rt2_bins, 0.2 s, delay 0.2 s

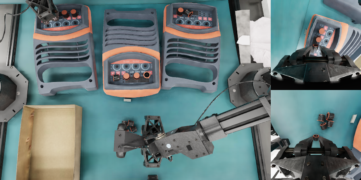R -165 -61 14, 1 14 -99, 100 -5 1, 19. L 270 263 91, 4 -10 -99, -91 -41 1, 30. Camera -128 -12 675, 20 -2 -98, -2 -100 1

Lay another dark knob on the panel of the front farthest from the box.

0 129 128 161 128 128 121 235 120 124 155 127 128 139 132
